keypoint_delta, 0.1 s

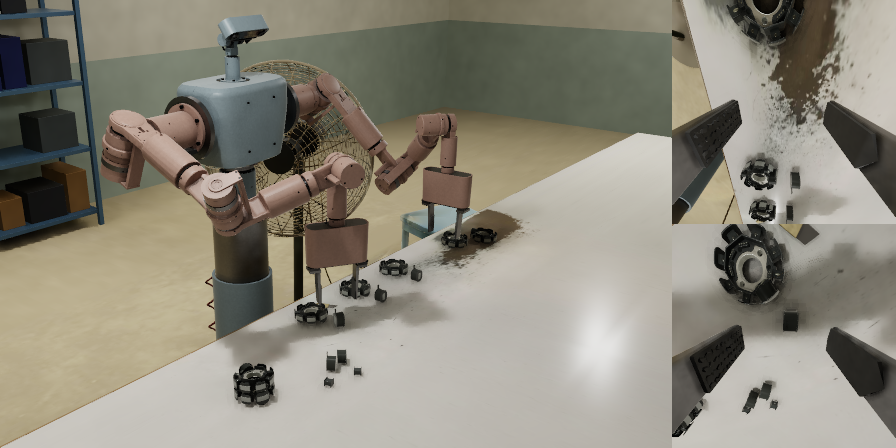R 2 764 1592, 0 100 0, 95 0 31, 82. L 324 768 2047, 0 100 0, 80 0 -60, 82. Camera 851, 0 34 94, 100 0 0

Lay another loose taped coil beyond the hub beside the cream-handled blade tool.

R447503438497501501506501503 L500500500504500497496500503
